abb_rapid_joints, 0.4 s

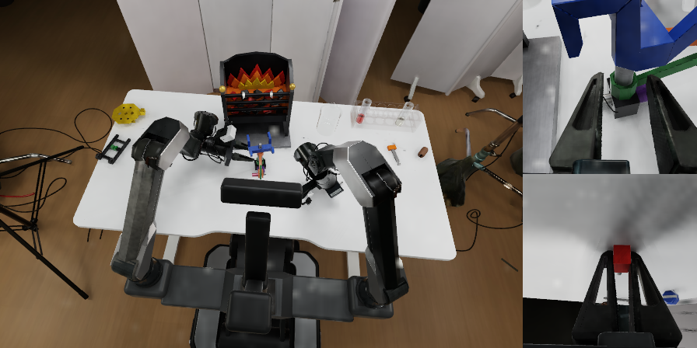R joints 32 127 -70 35 -29 -87, 325 -224 15, 26 -44 -86, 87 49 1, 11. L joints -16 138 -66 -28 -70 41, 388 61 74, -2 -97 -25, -100 2 0, 33. Camera -163 -15 902, 50 3 -87, 8 -100 1
T_ROB_R: MoveAbsJ [32.3,126.9,-69.7,34.9,-28.8,-87.0], vmax, fine, tool0;
T_ROB_R: g_MoveTo 11.4;
T_ROB_L: MoveAbsJ [-16.0,137.7,-65.9,-27.9,-69.7,40.7], vmax, fine, tool0;
T_ROB_L: g_MoveTo 32.9;

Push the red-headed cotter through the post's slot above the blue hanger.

T_ROB_R: MoveAbsJ [33.7,124.7,-80.7,45.1,-28.0,-90.3], vmax, fine, tool0;
T_ROB_R: g_MoveTo 0.0;
T_ROB_L: g_MoveTo 32.1;
